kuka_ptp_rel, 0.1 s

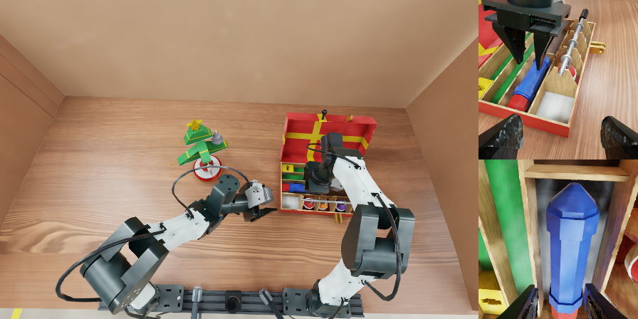R joints -3 109 77 -54 -10 88, 366 -244 62, 9 19 -98, -100 4 -8, 34. L joints -40 101 43 32 36 15, 279 -107 132, 20 -90 -38, -98 -22 0, 49. Camera 54 -19 862, 45 2 -89, 3 -100 -1

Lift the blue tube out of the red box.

R: PTP_REL {A1 0.10, A2 -0.03, A3 -0.08, A4 0.03, A5 0.03, A6 0.11}
R: GRIP(34.7)
L: GRIP(49.4)
